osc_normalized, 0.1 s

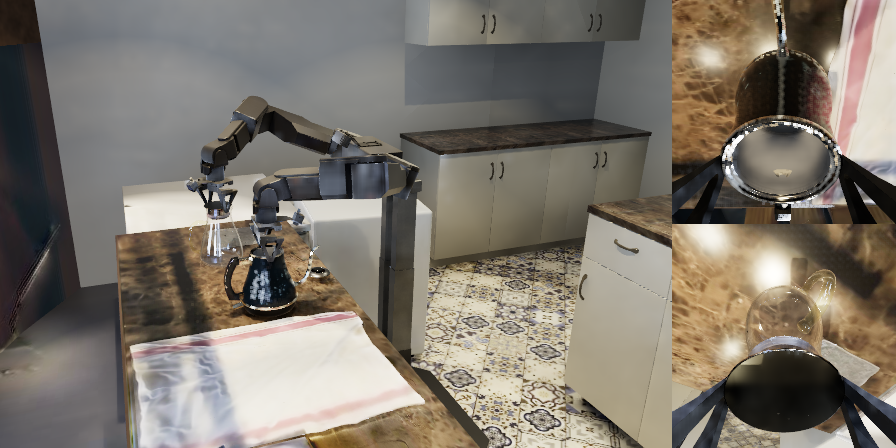R 617 -59 196, 0 1 -100, 51 -86 0, 89. L 539 304 171, 3 0 -100, 0 100 0, 93. Base. Camera 859 1817 811, -31 -89 -34, -95 33 0

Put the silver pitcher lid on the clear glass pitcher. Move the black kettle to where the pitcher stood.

[0.001, 0.000, -0.015, 0.000, 0.000, 0.000, -1.00, -0.004, -0.001, -0.010, -0.001, 0.005, 0.001, -1.00, 0.000, 0.000, 0.000]
